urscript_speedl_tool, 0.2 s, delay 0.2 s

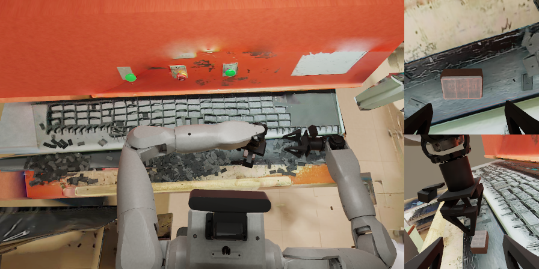R 362 1147 426, -100 0 3, 3 27 96, 61. L 212 1215 414, -1 100 0, -96 -1 27, 73. Camera 1351, 0 93 38, 100 0 0

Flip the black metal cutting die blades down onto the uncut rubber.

speedl(in_tool([0.000, 0.000, 0.000, 0.00, 0.00, 0.00]), a=5) # right
rq_move(78) # right
speedl(in_tool([-0.006, -0.017, 0.056, 0.01, -0.03, 0.01]), a=5) # left
rq_move(42) # left
